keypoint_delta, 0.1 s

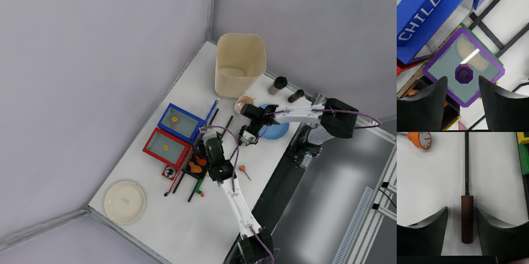R 235 967 122, -43 58 -69, -84 2 54, 43. L 49 893 92, -19 78 59, 95 0 31, 50. Camera 986, 0 98 18, 100 0 0

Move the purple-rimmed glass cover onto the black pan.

R518452521501512507496510516 L497502509496496503504496507
